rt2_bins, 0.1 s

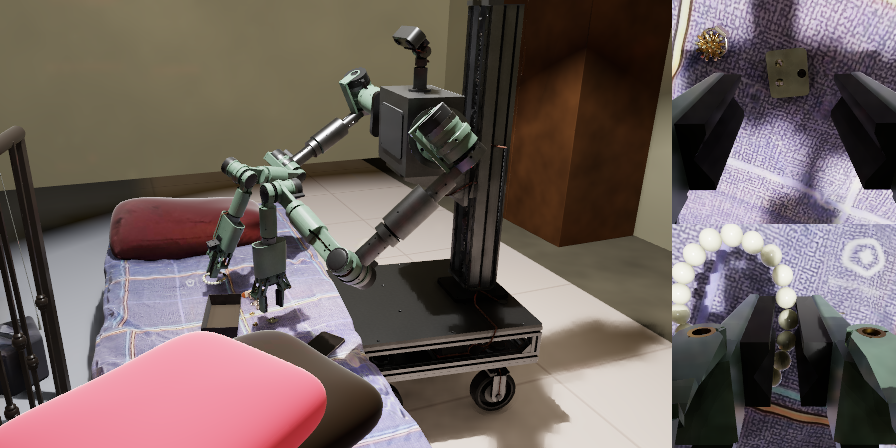R 680 -75 78, 38 -12 -92, 40 -87 29, 9. L 522 171 66, 0 0 -100, -88 -47 0, 42. Base. Camera 667 1674 858, -20 -92 -34, -98 22 0

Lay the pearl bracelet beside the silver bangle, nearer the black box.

0 128 128 128 128 128 128 240 129 130 124 130 130 133 110 128 128 128
